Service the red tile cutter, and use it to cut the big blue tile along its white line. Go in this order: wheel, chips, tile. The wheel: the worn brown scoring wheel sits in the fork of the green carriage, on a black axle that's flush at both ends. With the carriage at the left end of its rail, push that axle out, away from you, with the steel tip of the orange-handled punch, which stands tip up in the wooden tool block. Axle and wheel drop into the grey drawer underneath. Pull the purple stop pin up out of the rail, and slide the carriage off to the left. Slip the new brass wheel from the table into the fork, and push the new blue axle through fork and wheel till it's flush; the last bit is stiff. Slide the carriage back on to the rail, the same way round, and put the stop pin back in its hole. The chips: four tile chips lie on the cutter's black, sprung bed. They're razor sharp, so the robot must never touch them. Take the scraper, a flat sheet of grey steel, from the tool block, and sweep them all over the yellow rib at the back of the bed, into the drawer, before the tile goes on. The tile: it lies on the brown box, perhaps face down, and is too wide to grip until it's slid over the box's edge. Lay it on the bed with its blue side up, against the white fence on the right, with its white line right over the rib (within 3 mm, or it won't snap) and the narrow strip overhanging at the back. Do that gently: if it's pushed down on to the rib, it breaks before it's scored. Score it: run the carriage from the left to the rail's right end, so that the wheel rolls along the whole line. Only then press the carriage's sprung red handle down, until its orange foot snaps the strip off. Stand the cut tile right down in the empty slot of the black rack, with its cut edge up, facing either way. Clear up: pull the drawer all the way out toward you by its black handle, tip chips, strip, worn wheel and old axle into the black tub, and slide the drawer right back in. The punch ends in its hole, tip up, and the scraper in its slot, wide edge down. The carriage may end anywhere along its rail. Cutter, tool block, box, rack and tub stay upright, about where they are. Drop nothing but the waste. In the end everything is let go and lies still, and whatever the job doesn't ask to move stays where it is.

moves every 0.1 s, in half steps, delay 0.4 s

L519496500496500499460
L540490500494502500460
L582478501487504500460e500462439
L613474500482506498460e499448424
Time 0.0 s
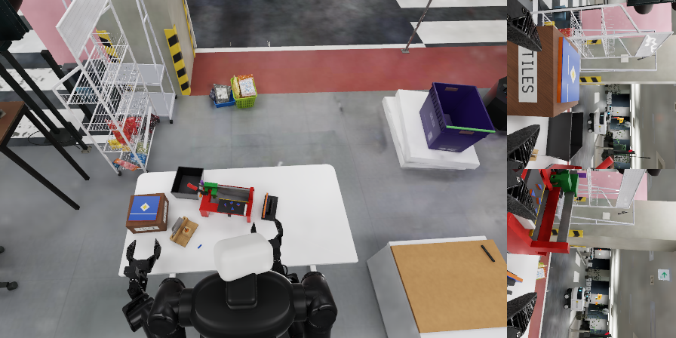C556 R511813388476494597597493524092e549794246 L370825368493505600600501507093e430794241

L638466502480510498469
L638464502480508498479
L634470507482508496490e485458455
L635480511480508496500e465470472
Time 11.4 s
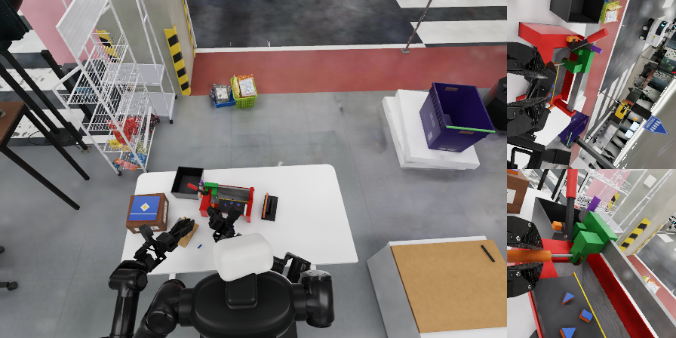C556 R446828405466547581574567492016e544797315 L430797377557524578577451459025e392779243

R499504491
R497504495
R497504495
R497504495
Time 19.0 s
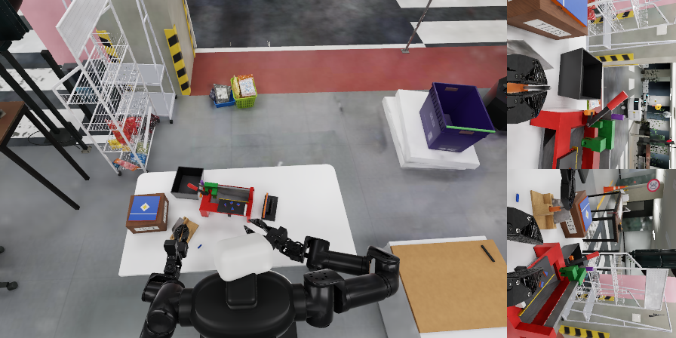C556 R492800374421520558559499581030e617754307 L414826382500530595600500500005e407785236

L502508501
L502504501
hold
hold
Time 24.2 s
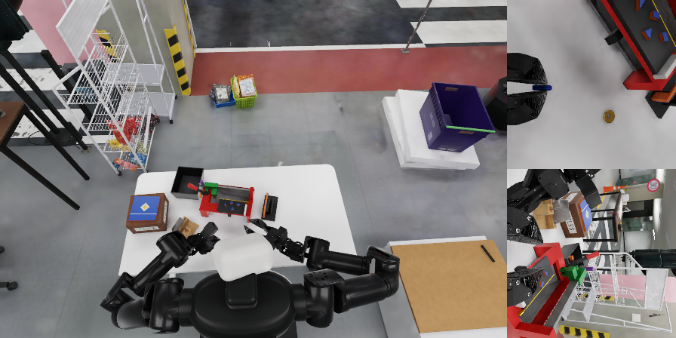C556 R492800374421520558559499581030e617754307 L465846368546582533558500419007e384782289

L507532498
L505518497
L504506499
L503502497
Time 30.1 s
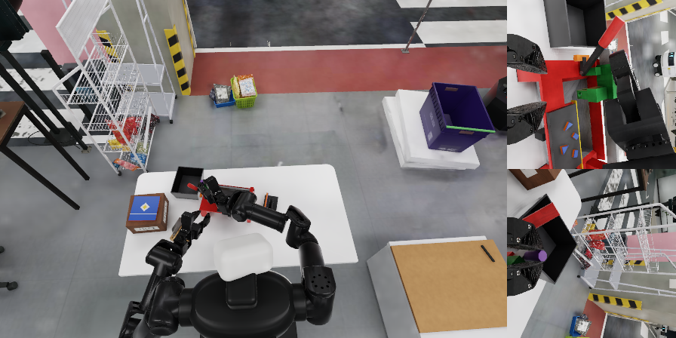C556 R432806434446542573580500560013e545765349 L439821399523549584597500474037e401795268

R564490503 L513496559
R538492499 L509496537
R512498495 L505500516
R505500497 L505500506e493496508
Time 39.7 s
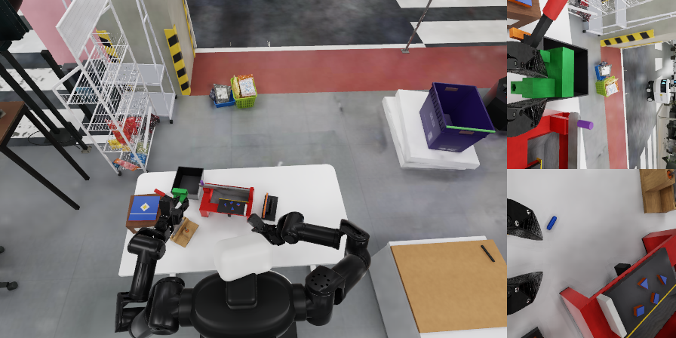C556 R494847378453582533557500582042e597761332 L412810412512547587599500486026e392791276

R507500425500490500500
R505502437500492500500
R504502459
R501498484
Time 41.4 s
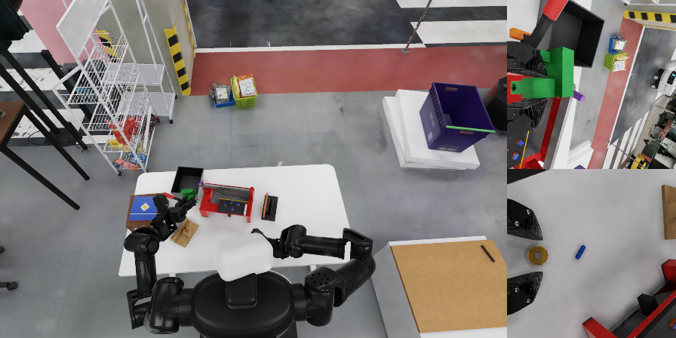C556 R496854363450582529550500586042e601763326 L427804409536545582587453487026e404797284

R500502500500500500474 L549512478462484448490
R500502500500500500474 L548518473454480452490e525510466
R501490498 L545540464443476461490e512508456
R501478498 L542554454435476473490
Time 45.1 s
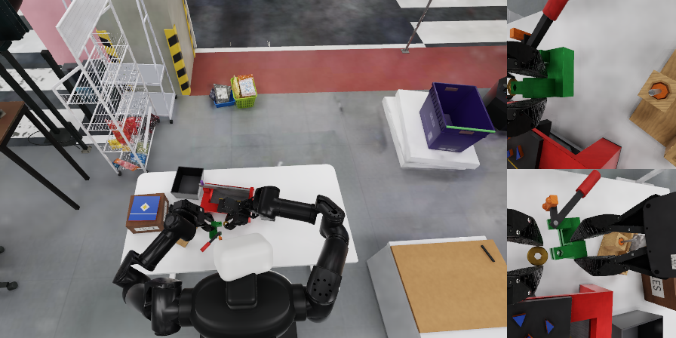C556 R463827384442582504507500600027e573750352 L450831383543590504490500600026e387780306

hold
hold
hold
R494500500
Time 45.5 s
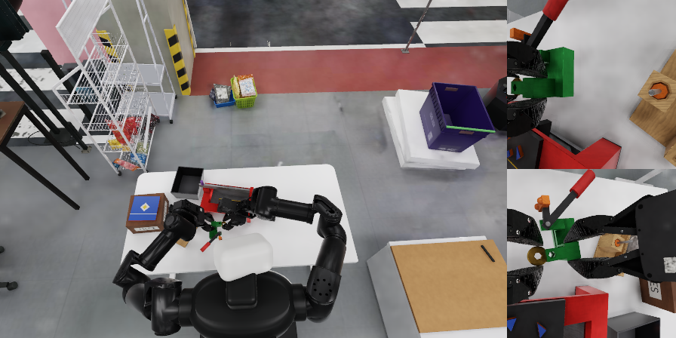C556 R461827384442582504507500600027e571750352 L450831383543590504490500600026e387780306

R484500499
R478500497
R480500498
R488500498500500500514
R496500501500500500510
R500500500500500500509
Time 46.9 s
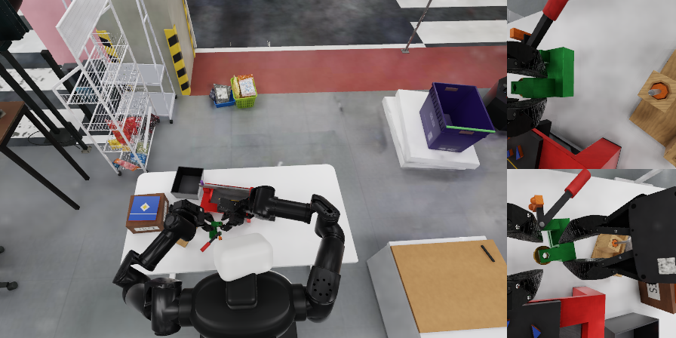C556 R462826383443582503505500600036e569748354 L450831383543590504490500599026e387780306

R540580452514452450500
R531580468509464459500
R519564487506474468500e427512504
R510540501504484480500e454518498
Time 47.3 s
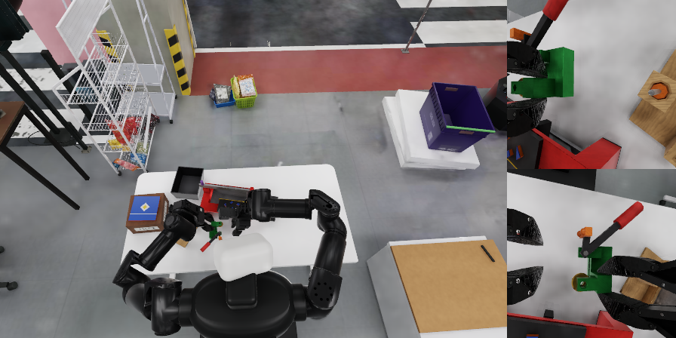C556 R475832374471596497476496597025e565740356 L450831383543590504490500599026e387780306

R504528495501490490500
R503512499501496496500
R502504501
hold
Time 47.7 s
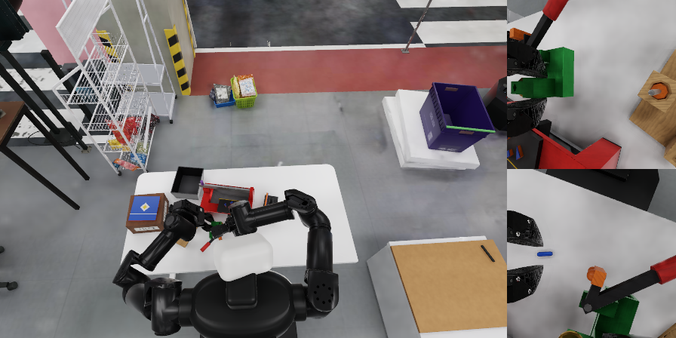C556 R479845369494600498456499590024e551739358 L450831383543590504490500599026e387780306

hold
hold
R502510501
R502520501
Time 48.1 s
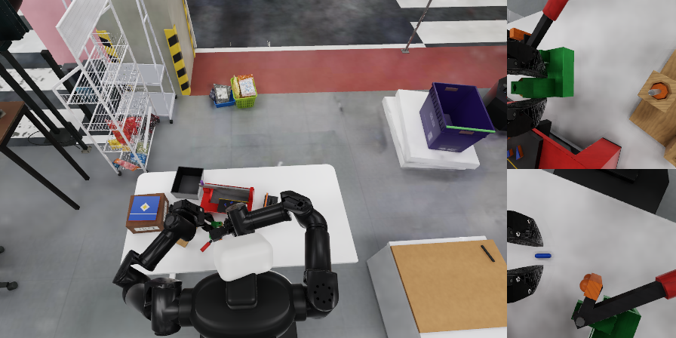C556 R479847369496600499455499589024e548740358 L450831383543590504490500599026e387780306

R501534498
R501540498
R501532496
R503520499e502530494
R500510500500500500475e504526493
R501506496498500499475
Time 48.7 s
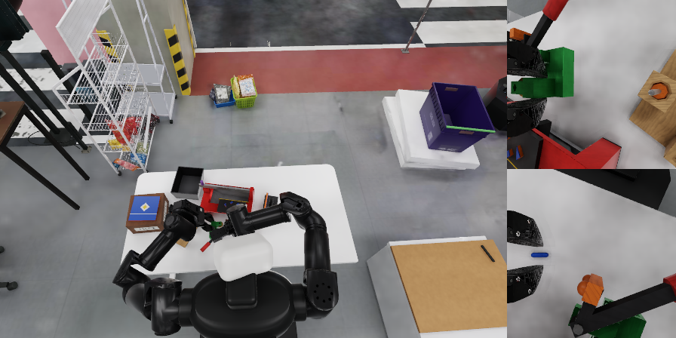C556 R479852369496600499455499589024e548743358 L450831383543590504490500599026e387780306

R500500500498500499484
R499500502500500500494
R499500502500500500494
R499500502500500500494
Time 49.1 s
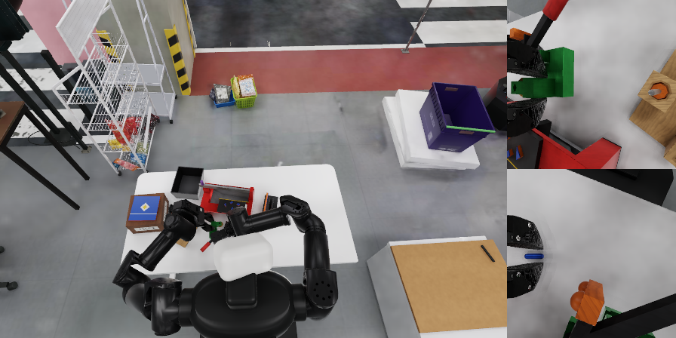C556 R479855369496600498454500589007e548747357 L450831383543590504490500599026e387780306

R500482500500504508494
R498462499500508519494
R494430505497518543494
R487406507494524565494
R488414517493530575494e686548422
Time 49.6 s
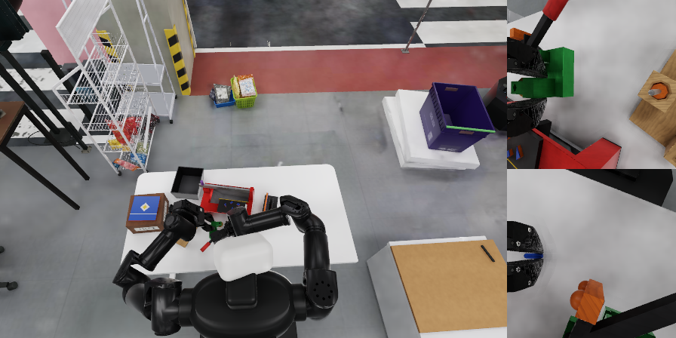C556 R479854369494600498455499589007e553747356 L450831383543590504490500599026e387780306

R484432516494532580494e658566399
R485448514492534579494
R489454515490534579494
R490456520490534579494
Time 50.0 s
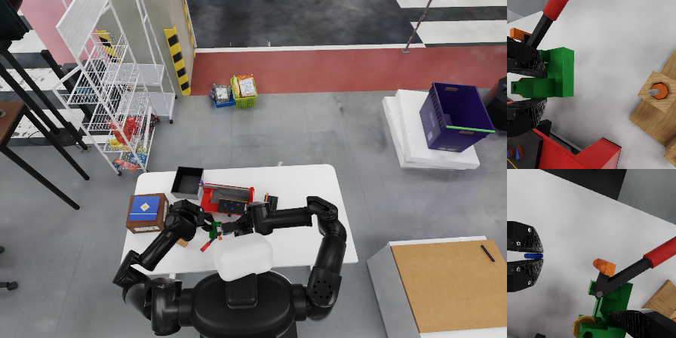C556 R476837372454589500472486595007e577750348 L450831383543590504490500599026e387780306

R497466522489534576494
R489468522491532577494
R484472524491532577494e449608436
R460490521490522551494e427596460
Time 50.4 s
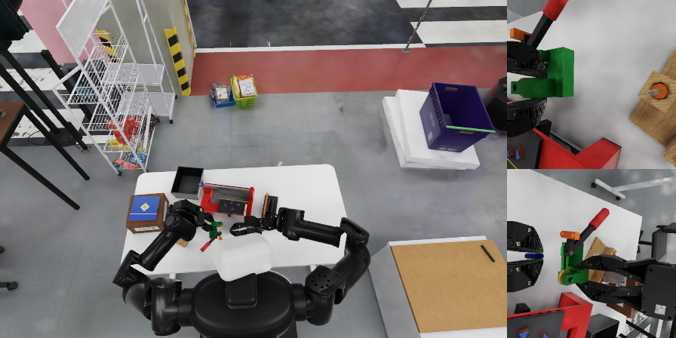C556 R471824376413547513505483598007e596764330 L450831383543590504490500599026e387780306

R442510526492514527494
R449498524500506515494
R466502514
R487506508
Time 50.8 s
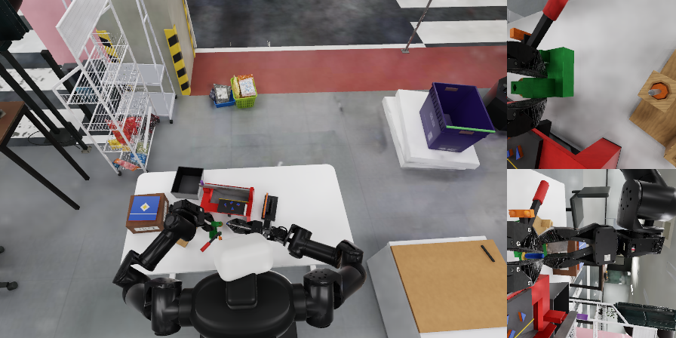C556 R466817380405502530530498595007e592779320 L450831383543590504490500599026e387780306

R494500505
hold
hold
hold
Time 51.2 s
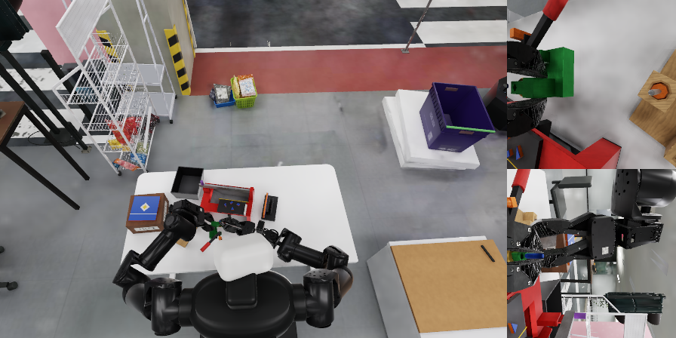C556 R458817384405496532532500595007e582786319 L450831383543590504490500599026e387780306

R500506500
R500514500
R501518498
R501518498
R501518498501500498494
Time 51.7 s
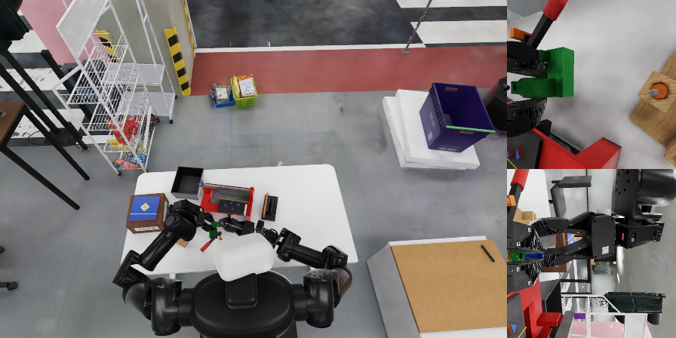C556 R458817384405496532532500595007e581787319 L450831383543590504490500599026e387780306

R501520498
R501514498
R501508498
hold
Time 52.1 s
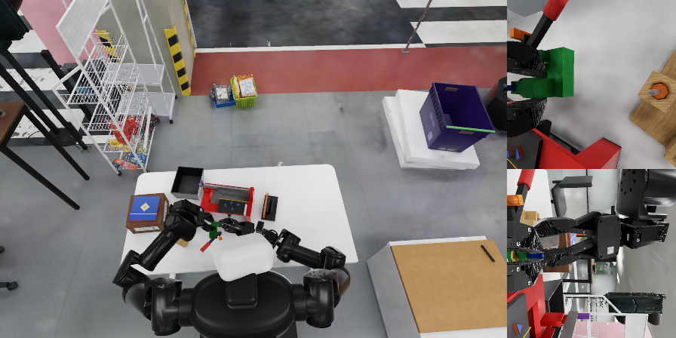C556 R458820384405496532532499595007e580788319 L450831383543590504490500599026e387780306

hold
hold
hold
hold
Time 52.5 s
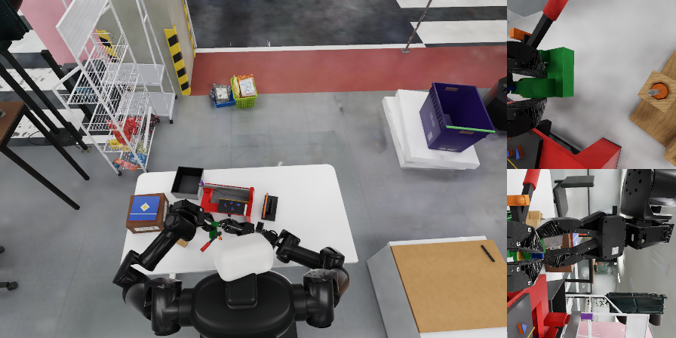C556 R458822384405496532532499595007e579788318 L450831383543590504490500599026e387780306

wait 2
R502502501500500500514
R503502499500500500512
R502502501500500500509
hold
R511500499486498506500
R518500495472498510500
R528502490441500519500
R531498487418500529500
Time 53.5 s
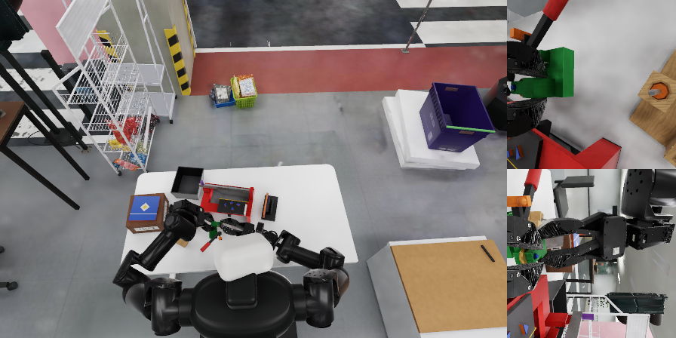C556 R458822384405496532532499595016e580788318 L450831383543590504490500600026e387780306

R518500489410500532529
R503502497409502534529
R496500501409502534522e500510481
R497502501409502534508e497510482
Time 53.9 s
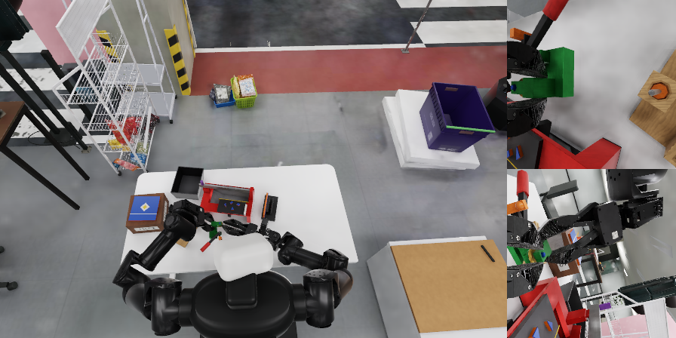C556 R463824382406498533529541586016e583787315 L450831383543590504490500600026e387780306

R498496508421504532500
R498500506431504525500
R500502506455504517500
R500500506474502511500
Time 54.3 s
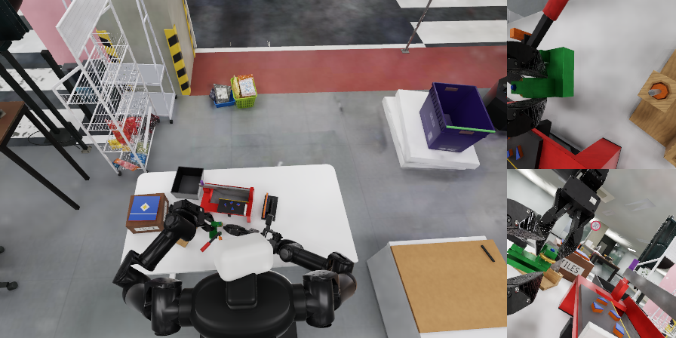C556 R464827381406499535513592538044e586788312 L450831383543590504490500600026e387780306

R499500504488500505500
R500498506
R500496506
R498494506
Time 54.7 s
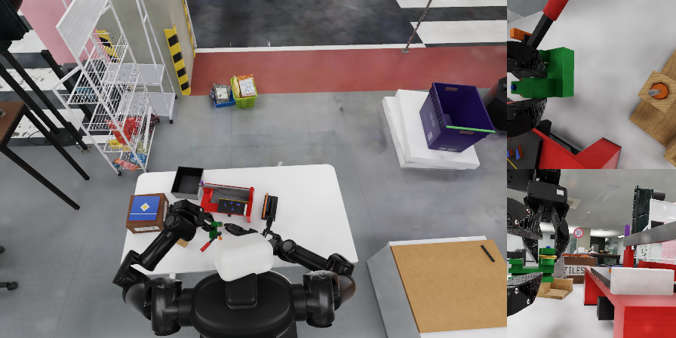C556 R463828381407500537501600502044e585788311 L450831383543590504490500600026e387780306

R499494504
R499494504
R499496504
R499496502
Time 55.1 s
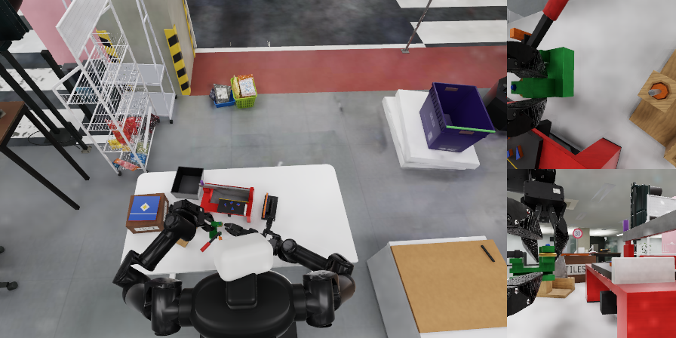C556 R463828381407500537500600501044e585788312 L450831383543590504490500600026e387780306

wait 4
R492500504
R485502508
R472500510
R467502513
R472502508
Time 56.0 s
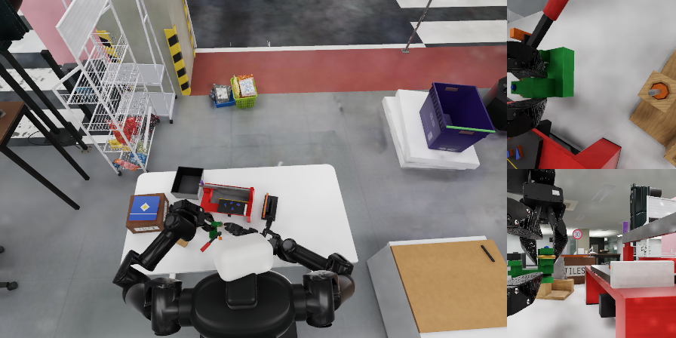C556 R463827382407500537500600501044e584789312 L450831383543590504490500600026e387780306

R484502505
R493504502500500500460
R496504501500500500460
R498504499500500500464
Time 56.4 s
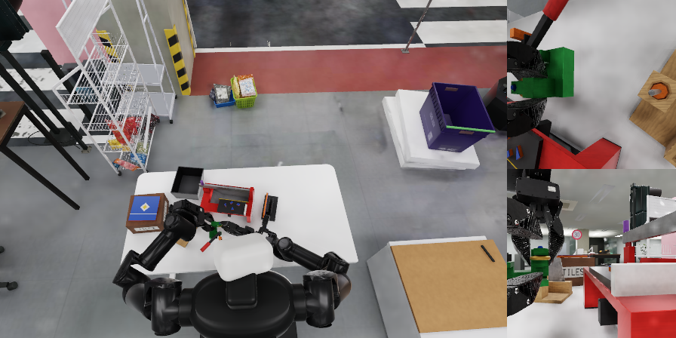C556 R457827384407499537500600501044e581790314 L450831383543590504490500600026e387780306

R496500499500500500475
R498500499500500500475
R498500499500500500475
hold
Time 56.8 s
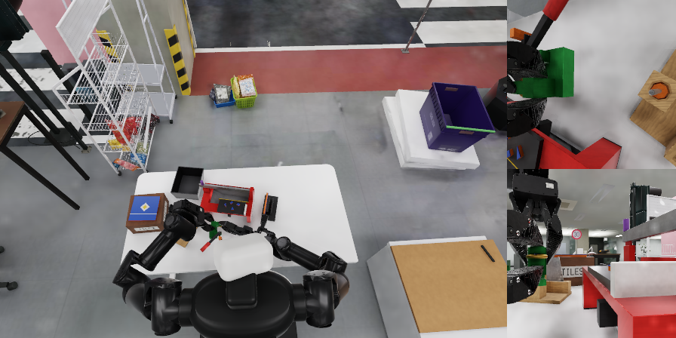C556 R457827385407500537500600501026e579790314 L450831383543590504490500600026e387780306

hold
R499500497500500500517
R501500498500500500517
R501500498500500500515
R501502498500500500507
R512502495
R522500490
R550502482 Le489488503
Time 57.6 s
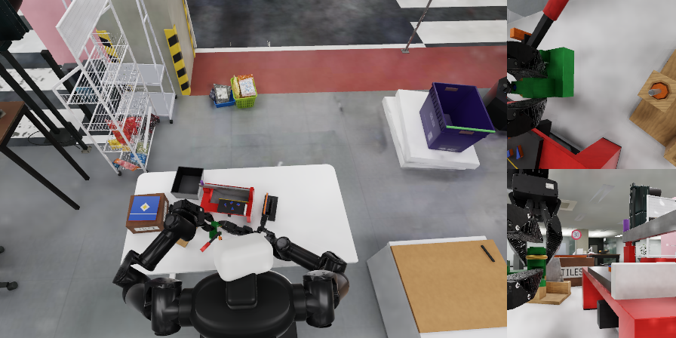C556 R456827385407499537500600501039e579790314 L450831383543590504490500599026e387780306

R567500475 Le489488503
R578500478504502493500 L490478512515508498490
R576492478508500488500 L490458520527516494490
R534472513524502470488 L479420540550532488490
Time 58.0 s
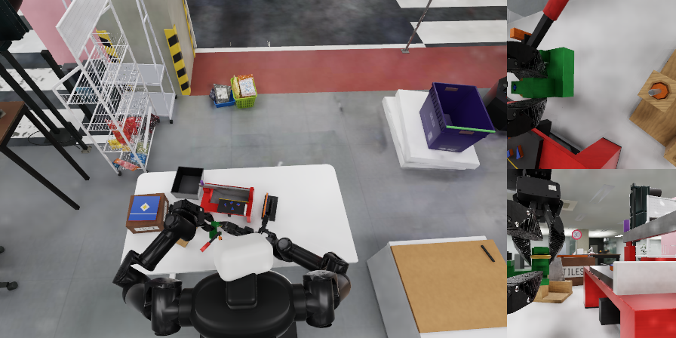C556 R461827382407499537499600501041e584789312 L451831383544590504490500600026e386779305

R490456545540504454488 L472392554567544486490
R458428560549502452491e492490531 L460382561575548488490e470488449
R452432565547504450500e479496541 L456386560576548491490e492502472
R447432567547504450500 L450410558576548505490
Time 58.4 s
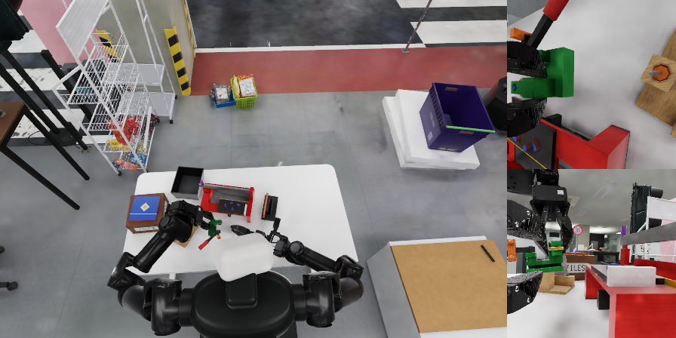C556 R474828380408509538513599508039e593784310 L450823387549586515505480598026e382777301

R446430565547502450500 L442428559579546523490
R445434562547502450500 L432464548572536546490
R445436562547500450500 L433488540566526556490e485480495
R442436564545500449500 L440504529560522563490e490494478
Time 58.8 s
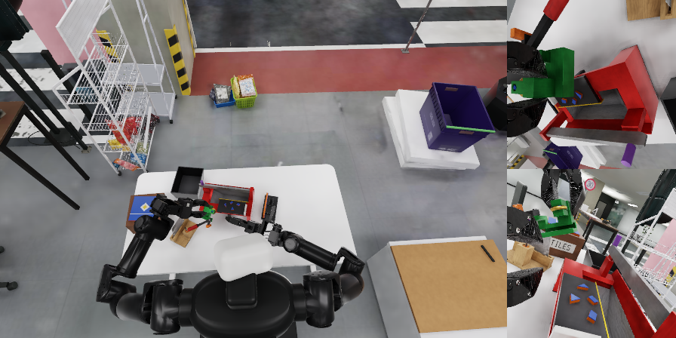C556 R465816393417529547549579538031e590781317 L443802397561570537536434566026e377773295

R444438570548502448500 L447512523557520566490
R437452579544502453500e396462576 L450516518557520566490
R431468587539502456500e385460566 L455518515554518563490
R459486556520502475500 L482512505532512537490
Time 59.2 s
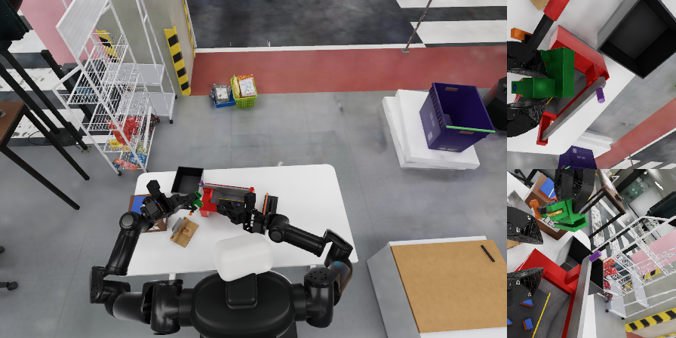C556 R455805405432541560573539557031e578777332 L427801407541569559575438521026e374770293

R467506546509502492500 L491510501528512532490
R467536559 L475512513539514544490
R467532544 L484516503527512534490
R483520533 L504520495514510517490
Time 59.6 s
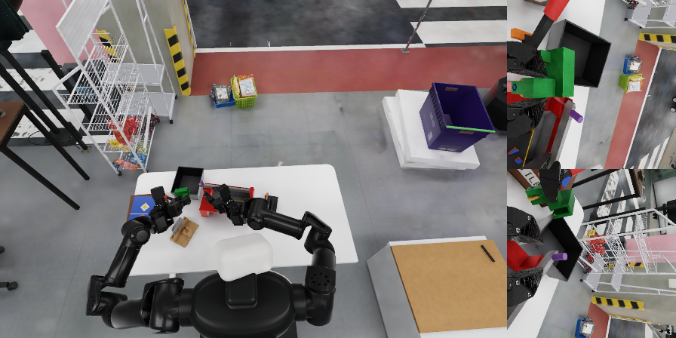C556 R442797419444541572579502561031e560771345 L416806410518559579597474497026e373771284

R495510517 L511506499506508506490
R500504506 L513502498
L513500500
L513498500
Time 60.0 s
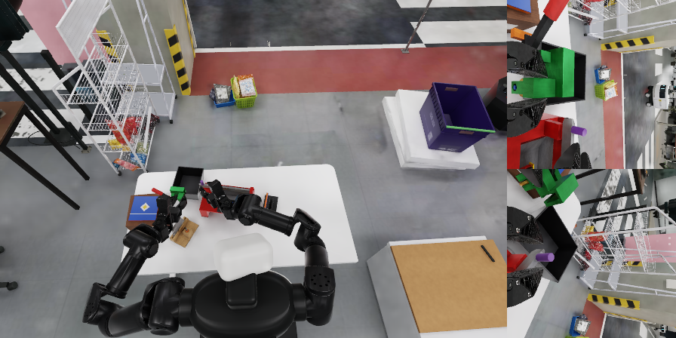C556 R437803428445541572580500560031e552769347 L409808413510545589599501489026e373772277

L513498500
L513496500
L508496500
L504496501
hold
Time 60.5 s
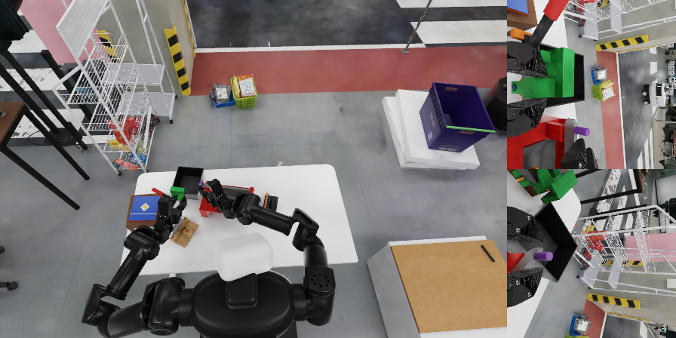C556 R437803428445541573580500560031e551769347 L410809413511545589599502487026e373771276

hold
hold
hold
R496506507
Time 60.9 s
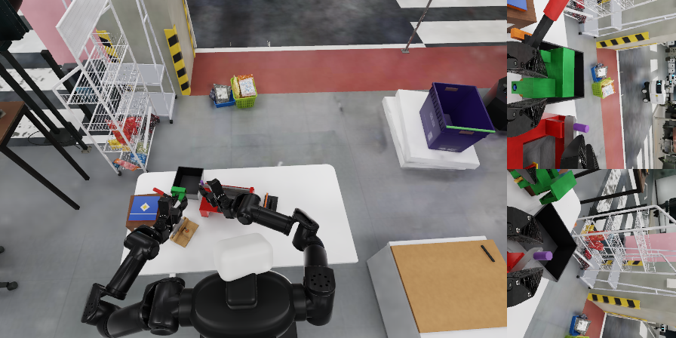C556 R437803428445541573580500560031e550769347 L410808413512545589599501486026e373771277

R489512513
R483520522
R477524526499500497500
R485520522
R489510513
R496506507500500500469
